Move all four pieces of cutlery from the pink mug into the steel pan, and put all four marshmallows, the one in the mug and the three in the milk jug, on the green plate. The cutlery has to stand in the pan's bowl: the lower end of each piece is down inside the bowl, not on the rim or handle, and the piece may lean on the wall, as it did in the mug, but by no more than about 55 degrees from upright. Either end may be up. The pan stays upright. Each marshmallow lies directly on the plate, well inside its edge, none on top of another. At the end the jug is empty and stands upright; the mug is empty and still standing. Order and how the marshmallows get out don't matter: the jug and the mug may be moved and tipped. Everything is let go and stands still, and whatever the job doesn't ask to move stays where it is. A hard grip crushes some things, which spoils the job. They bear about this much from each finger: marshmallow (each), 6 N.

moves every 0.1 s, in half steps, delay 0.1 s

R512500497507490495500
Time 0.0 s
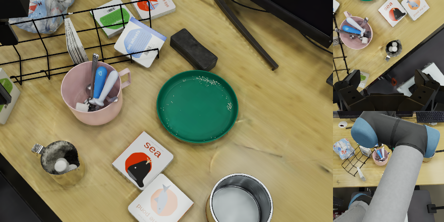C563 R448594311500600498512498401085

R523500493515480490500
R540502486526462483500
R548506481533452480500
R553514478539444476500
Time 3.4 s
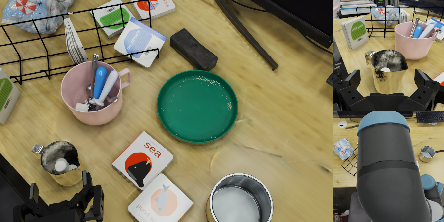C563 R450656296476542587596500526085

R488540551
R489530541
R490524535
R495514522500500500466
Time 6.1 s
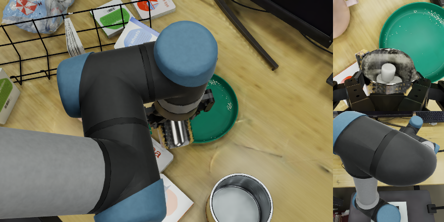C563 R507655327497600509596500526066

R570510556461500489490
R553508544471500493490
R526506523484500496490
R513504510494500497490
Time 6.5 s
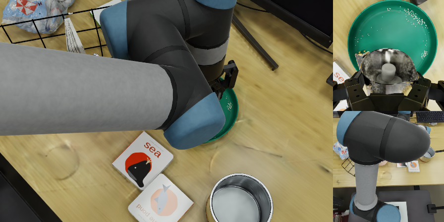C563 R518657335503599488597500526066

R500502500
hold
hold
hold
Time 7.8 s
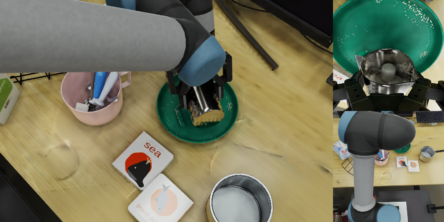C563 R519663337514583447597500526066

R503500492483500494490
R503500490484500496490
R503498492484500496490
R503498492482500496490
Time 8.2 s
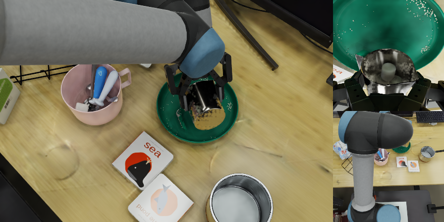C563 R519662336516578439597500526066

R503498492485500494490
R503500490484500496490
R503500490484500496490
R503500490482500496490
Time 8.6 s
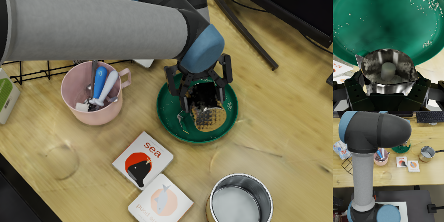C563 R520662334518571432597500526066

R503500490484500496490
R503500492484500496490
R503500492484500496490
R503500492482500496490
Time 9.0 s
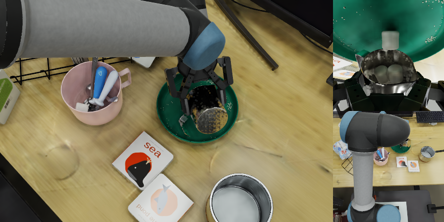C563 R520661332520562424597500526066

R503500492484500496490
R503500492484500496490
R503500492484500496490
R503500494488500497490
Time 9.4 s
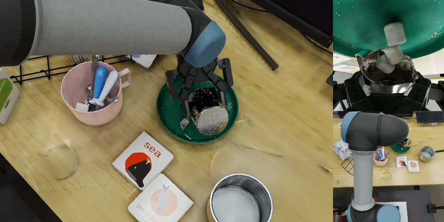C563 R520661330522553418597500526066

hold
hold
hold
hold
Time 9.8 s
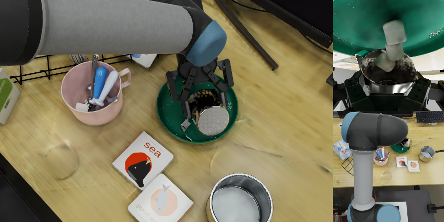C563 R521661330522551417597500526066

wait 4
R499498494
R497496488
R496492483
R496488481
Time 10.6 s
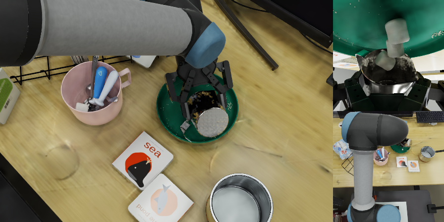C563 R520661329522551417597500526066

R494486481
R494484483
R494484485498500498490
R494482483
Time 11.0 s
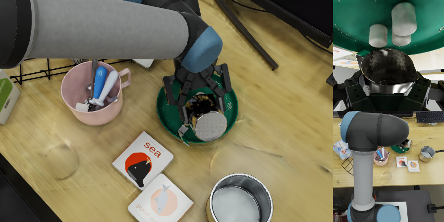C563 R519659326522551417597500526066

R495486487
R497490494
R500494498
R500494498
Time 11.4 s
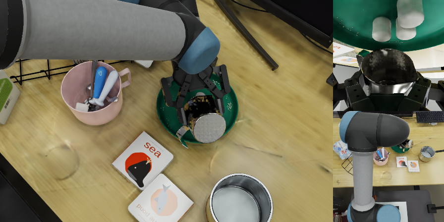C563 R518658325523550416597500526066

R500494498
R500496498
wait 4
R498486500512500503490
R496472502525500507490
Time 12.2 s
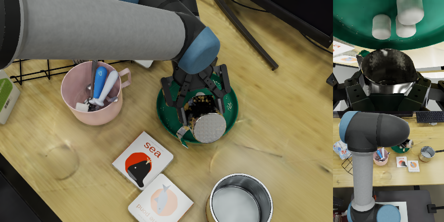C563 R518657324522551417597500526066

R482460496547500513490
R467462492556500517490
R440478483566500518490
R422492481570500518490
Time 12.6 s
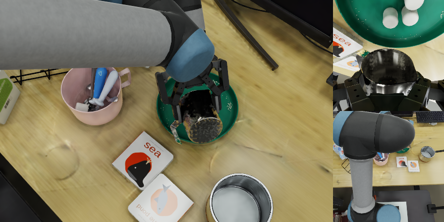C563 R513651323516577439597500526066

R410504476572500518490
R408504475572498520490
R406506475572498520490
R406504475572500520490
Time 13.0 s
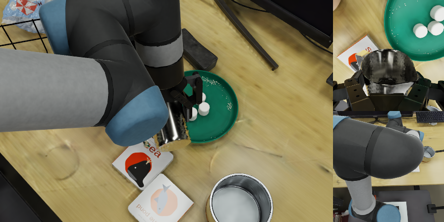C563 R496652319505598480596501526066

R408504475572500518490
R408504475572500518490
R406502475572500518490
R406502475572500520490
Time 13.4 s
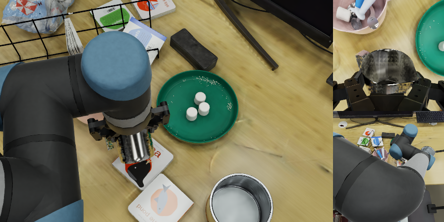C563 R479652314493596526596500526066

R406500475572500520490
R408502475572500518490
R408500475572500518490
R408500473572500518490
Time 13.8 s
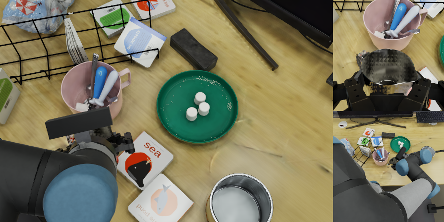C563 R461653309482574565596500526066

R418514476564500518490
R428532480557502515490
R455546489535500510490
R479546494517500506490
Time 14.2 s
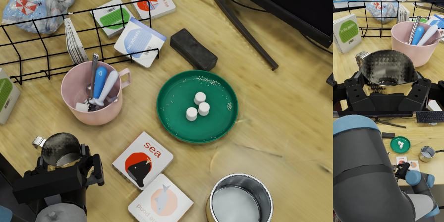C563 R448657306477544587597499526066

R496536500
R496526500
R498512502502500500518
R498506502502500500518
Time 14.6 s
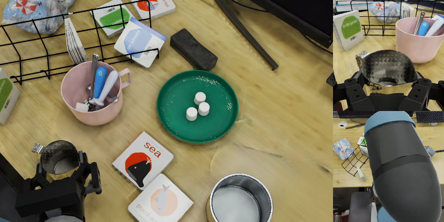C563 R448662305476543587596500526066

R500500502502500500518
R498500500500500502512
hold
hold
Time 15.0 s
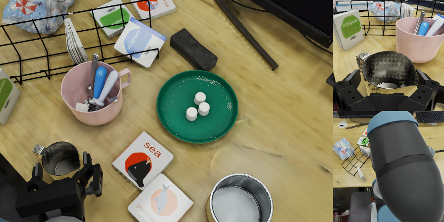C563 R448662305476542587596500526084

hold
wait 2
R506482483
R510462465
R518442464497488488500
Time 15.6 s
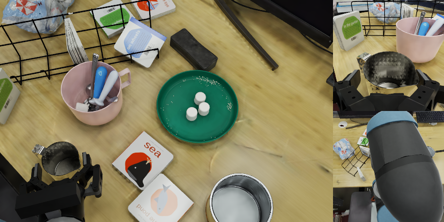C563 R448659303476542587597500526085

R519438476495476477500
R519448506492458463500
R517462528491452457500
R515474548489446452500
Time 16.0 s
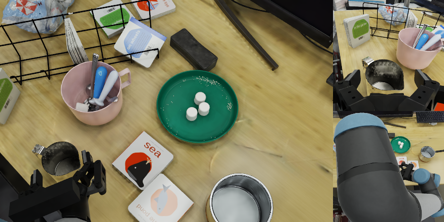C563 R451651301469549581590487542085

R515476548488446450500
R514478550487446452500
R517480548488446450500
R516484550489446452460
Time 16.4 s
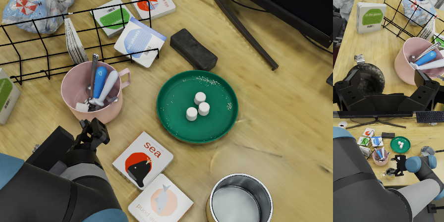C563 R454646311461567563559466573085

R517486548490446450460
R516490550490446450460
R519492548488446450460
R518496550488446450471
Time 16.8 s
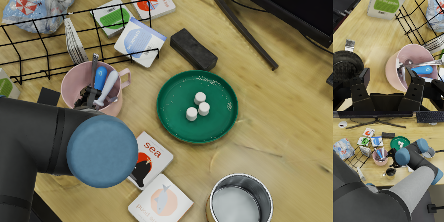C563 R457645320466583545519459589044

R519496548487446452484
R518498550489446452500
R518498550489446452500
R518500550490446450500
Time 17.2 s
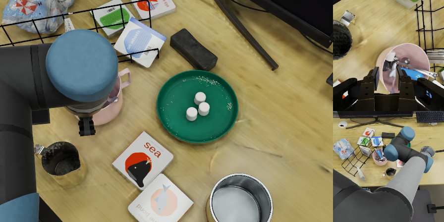C563 R460644328478593530482465592027

R518502550490446450500
R520504551489446452500
R520504553489446452500
R515502542490456461500
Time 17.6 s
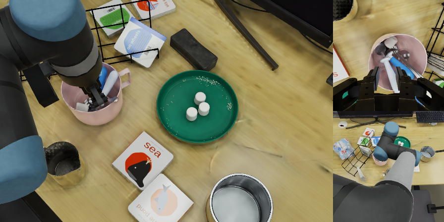C563 R464645338502598519440486579027

R512502536492464469500
R504502517496482485500
R501502508499492494500
hold
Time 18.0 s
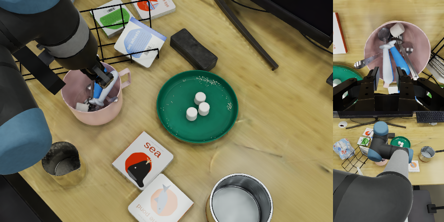C563 R465645342512598517427497569027

hold
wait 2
R501516506496504500500
R505534513494508501500
R505540513496506502500
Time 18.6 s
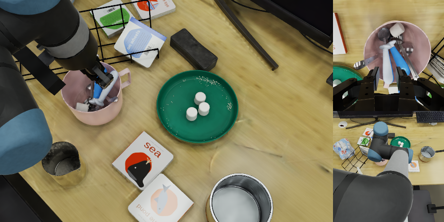C563 R465648343512598515429498570027

R505532509
R504522504
R504520502
R502520502
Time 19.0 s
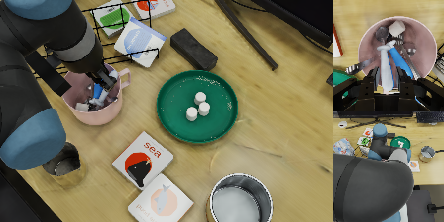C563 R466653344512598515430498571027

R502520502
R502520502
R502520502
R500514502498500500478
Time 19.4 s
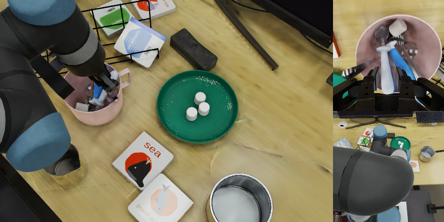C563 R467656344512598515430498571027

R500508500498500500478
R500502500500500500479
R500500500500500500487
R500500500500500500487
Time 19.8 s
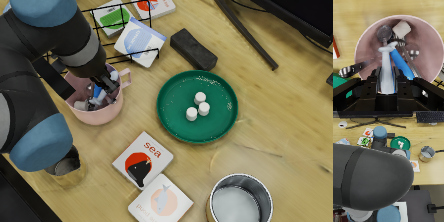C563 R467657345512598514430498571019

R500500500500500500487
R505482507506500499490
R509464513511498495490
R508430517517496492490
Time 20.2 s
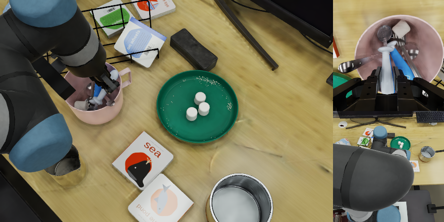C563 R467654345513598517429497571019

R504410517519494490490
R496390514519496490490
R492386513519496490490
R493400511515496492490
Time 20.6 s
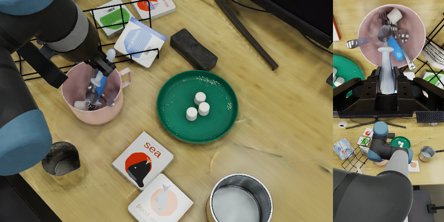C563 R467637348518594528427493568019

R495418507513496493490
R500456504506498497490
R502478502
R502496500
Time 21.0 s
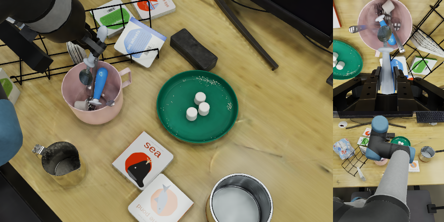C563 R466627349520592534426491566019

R502496500
R502496500
hold
hold
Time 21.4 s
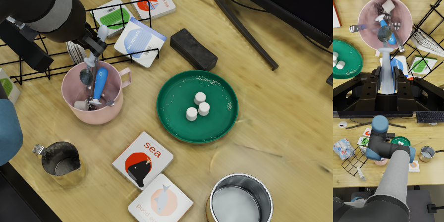C563 R466627349520592534426491567019

hold
R518500486500508498490
R533500472500516498490
R563502443500530498490
R581504425498536500490
R599506409498546498490
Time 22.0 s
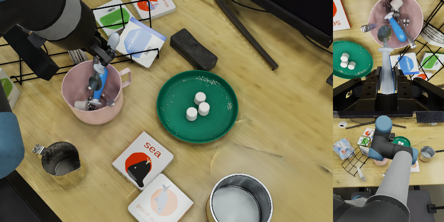C563 R476627341526592531437492577019

R604506405498548498490
R608506402498550498490
R608506402498548500490
R608506402498548498490
